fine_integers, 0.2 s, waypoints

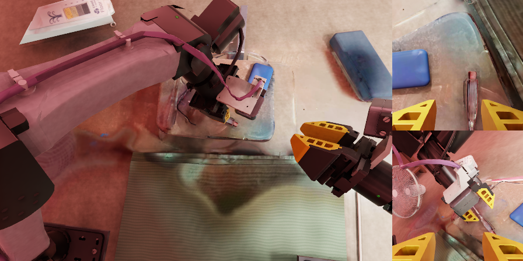R 250 -148 187, 56 81 -17, 63 -55 -54, 35. L 334 -36 67, -10 -47 -88, -93 36 -9, 35. Camera 143 -7 552, 26 8 -96, 11 -99 -5
25006,-14794,18724,-18613,-3575,-11366,3545,33427,-3584,6700,15215,-22815,4862,3501

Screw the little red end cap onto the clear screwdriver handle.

25022,-14819,18722,-18617,-3566,-11372,3598,33591,-3709,9698,14936,-22976,5739,3570
